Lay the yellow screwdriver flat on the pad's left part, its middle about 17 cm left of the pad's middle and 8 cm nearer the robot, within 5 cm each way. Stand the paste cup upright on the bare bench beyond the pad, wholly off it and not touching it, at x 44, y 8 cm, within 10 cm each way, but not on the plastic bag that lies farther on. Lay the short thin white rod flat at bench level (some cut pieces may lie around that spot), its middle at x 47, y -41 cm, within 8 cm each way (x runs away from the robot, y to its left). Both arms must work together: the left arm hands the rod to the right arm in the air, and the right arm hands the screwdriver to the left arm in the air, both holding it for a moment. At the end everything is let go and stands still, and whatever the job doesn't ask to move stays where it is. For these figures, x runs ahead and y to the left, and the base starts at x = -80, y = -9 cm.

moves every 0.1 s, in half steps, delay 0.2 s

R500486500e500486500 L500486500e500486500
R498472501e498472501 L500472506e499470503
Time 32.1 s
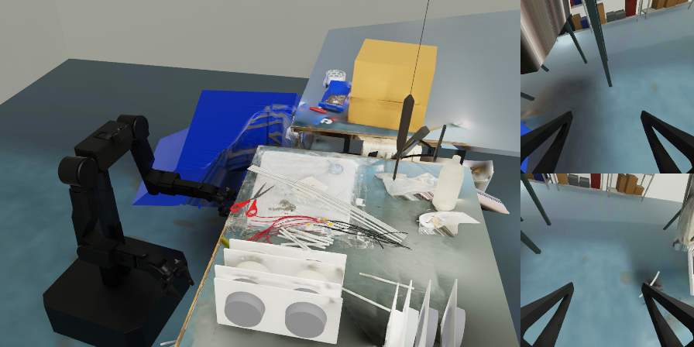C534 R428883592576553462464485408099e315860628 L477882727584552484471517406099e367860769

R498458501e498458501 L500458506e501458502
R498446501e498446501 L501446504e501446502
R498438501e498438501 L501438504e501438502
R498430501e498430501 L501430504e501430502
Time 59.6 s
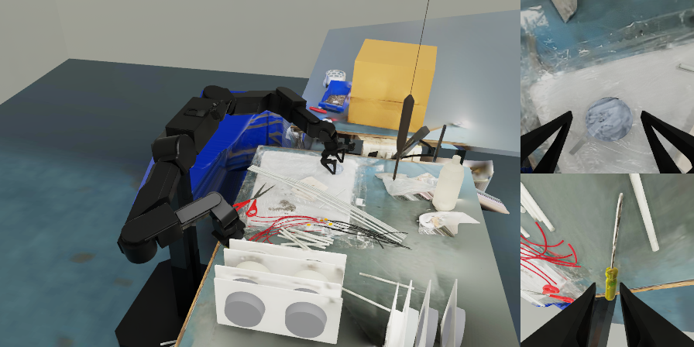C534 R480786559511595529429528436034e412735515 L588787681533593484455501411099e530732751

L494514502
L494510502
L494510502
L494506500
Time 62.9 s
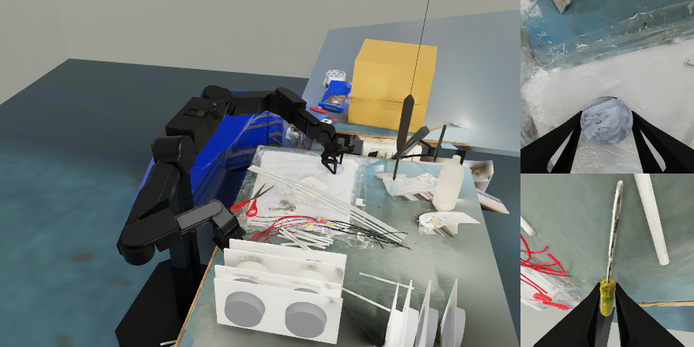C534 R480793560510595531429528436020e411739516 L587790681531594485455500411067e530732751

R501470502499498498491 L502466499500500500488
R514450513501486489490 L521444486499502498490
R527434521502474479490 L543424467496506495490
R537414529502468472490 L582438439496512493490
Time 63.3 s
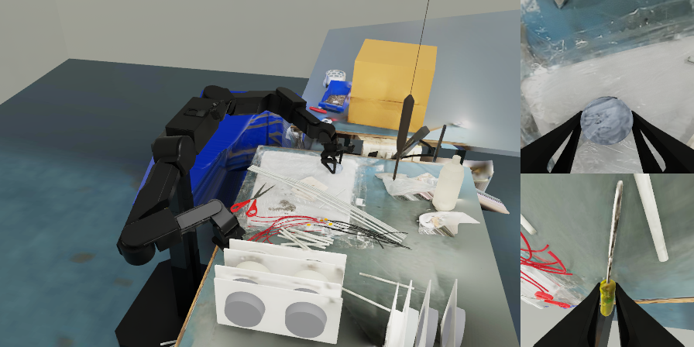C534 R481789561511594533431531435020e411738516 L586788682528595486455500411067e531731749

R546400539504464472490 L607468423498516494490
R562386541502470472490 L621490422499514498490
R568388541502478479490 L622492432499510498490
R575388545504484484490 L606510455499502498490
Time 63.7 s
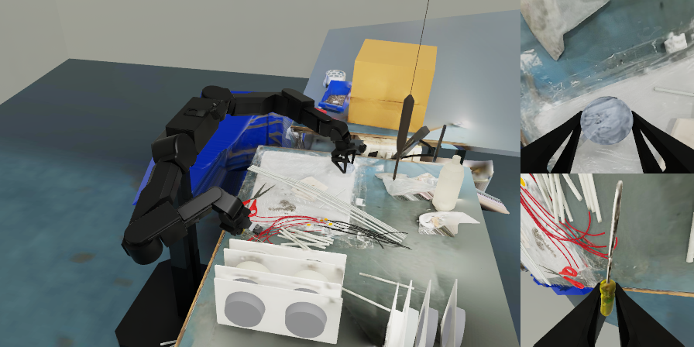C534 R490771567518590540452544424020e419735515 L601782666527594480440500420067e538729736

R577388536501490489490e617450495 L583528472499500498490
R580388531502494491490e611428501 L549540496
R574386526500496494490 L529538508502494499490
R575390530503494495490 L510530507
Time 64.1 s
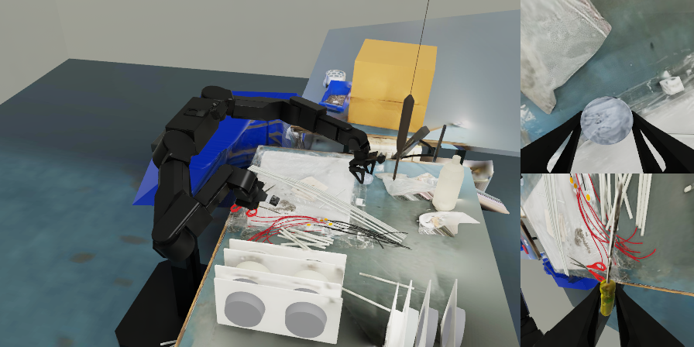C534 R503749576521587544462549422020e440729514 L616787656526594477437499423067e544729719

R580390533502494493490 L507530510
R590398532504496493490 L504516501
R596402537505494490490 L506506498
R604422545508490491490 L506500500
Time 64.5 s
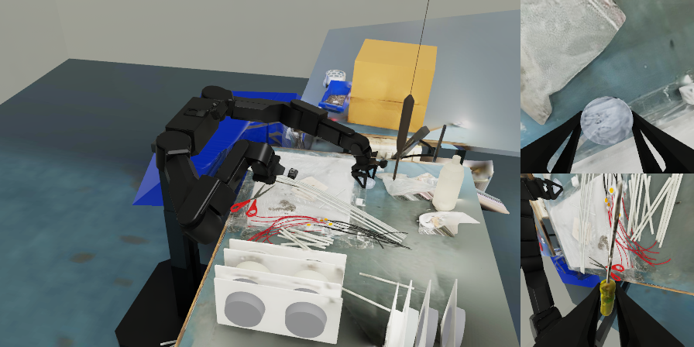C534 R518728583522585548468553421020e458716519 L617793657526594477438498422067e544731717

R610434549510488493490e580446548 L505500503
R619456551512488492490e577460551 L504500501
R623466544511490488490 L504498501
R628488546511490488490 L504498501
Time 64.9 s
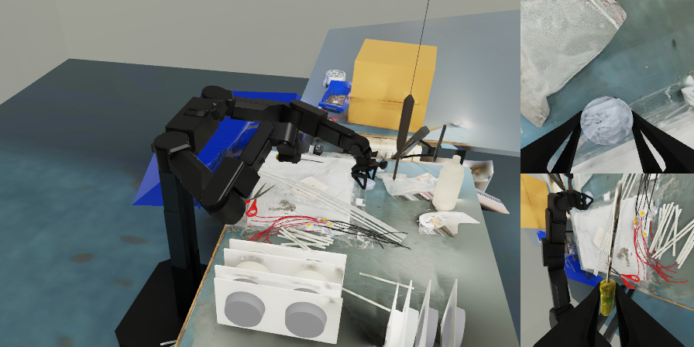C534 R539715594522580556482560422020e475708527 L617793657526594477438498422067e544731716

R627502551512488490490 L504498501
R613514545511490495490 L504498501
R601516533509492495490e555496555 L504498501
R576510520507496496490e536488539
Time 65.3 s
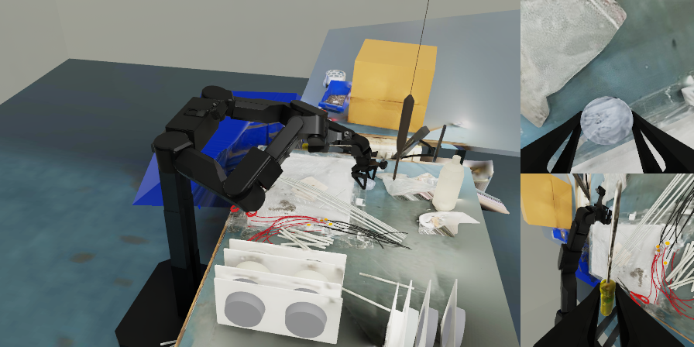C534 R562713605522573565497567426020e489706538 L617793658527594478438499422067e544731716

R557506511506500500490
R538494508503498497490
R527494509
R518496505499498498490
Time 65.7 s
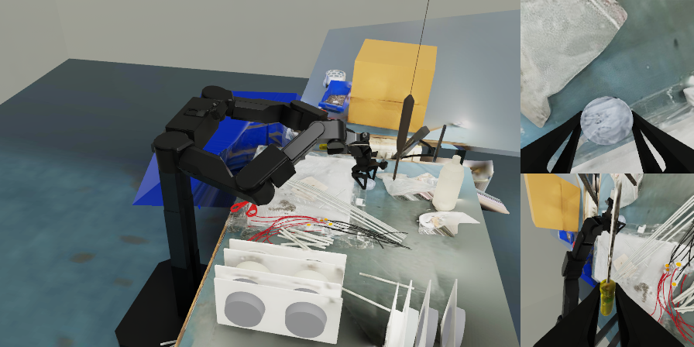C534 R574715609522569569501570429020e497707545 L617793658527594478438500422067e545731716

R513494502
R508494500
R504494499
R502492499
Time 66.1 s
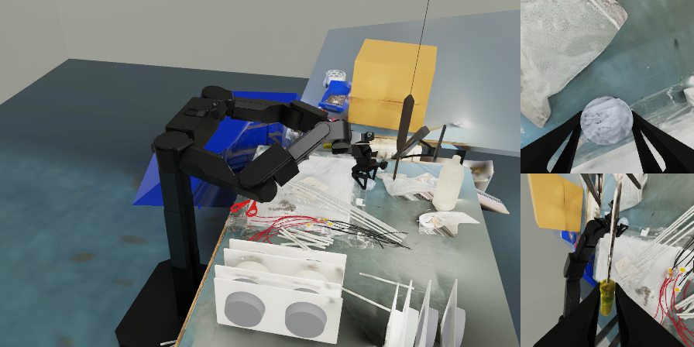C534 R576716610521568570502571430020e498707548 L617793658527594478438500422067e545731716

R502494499
R502492499
R502492499
R502492499
R502494499
R502494499
R502494499
R502496499
R502496499
